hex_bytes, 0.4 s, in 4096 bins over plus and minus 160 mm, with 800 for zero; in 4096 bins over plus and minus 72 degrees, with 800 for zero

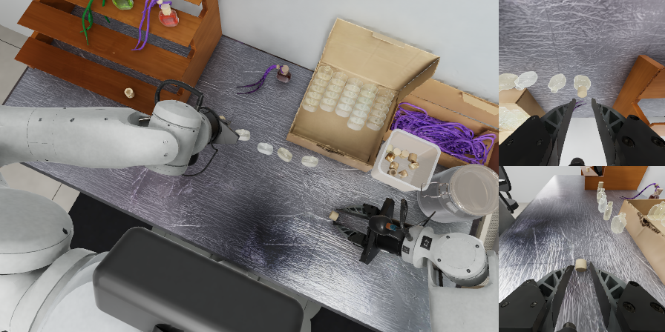R 206 804 70, -68 64 36, 47 0 88, 33. L -72 739 282, 20 87 45, -91 0 41, 32. Camera 823, 0 97 23, 100 0 0

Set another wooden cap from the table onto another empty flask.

7F28058428038007FC9AA8008008008008008009B0
